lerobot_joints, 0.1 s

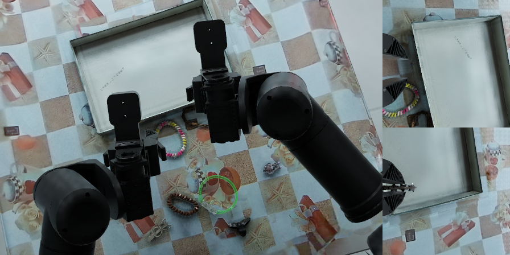R joints -21 -7 28 -94 -78 55 -78, 476 -68 77, 46 -9 -88, -12 -99 4, 11. L joints -7 15 -20 -112 71 73 63, 406 97 58, 47 -6 -88, -15 -99 -1, 28. Camera 196 48 1018, 21 -5 -98, -26 -97 0
{"right_j1.pos": -21.2, "right_j2.pos": -6.7, "right_j3.pos": 28.4, "right_j4.pos": -94.0, "right_j5.pos": -78.1, "right_j6.pos": 55.2, "right_j7.pos": -77.8, "right_grip.pos": 12, "left_j1.pos": -7.1, "left_j2.pos": 15.0, "left_j3.pos": -20.0, "left_j4.pos": -112.4, "left_j5.pos": 71.4, "left_j6.pos": 72.9, "left_j7.pos": 63.4, "left_grip.pos": 29}

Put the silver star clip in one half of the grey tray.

{"right_j1.pos": -24.3, "right_j2.pos": -8.4, "right_j3.pos": 31.9, "right_j4.pos": -89.2, "right_j5.pos": -79.0, "right_j6.pos": 49.4, "right_j7.pos": -74.8, "right_grip.pos": 0, "left_j1.pos": -8.6, "left_j2.pos": 18.2, "left_j3.pos": -23.2, "left_j4.pos": -111.7, "left_j5.pos": 75.3, "left_j6.pos": 68.9, "left_j7.pos": 65.3, "left_grip.pos": 29}
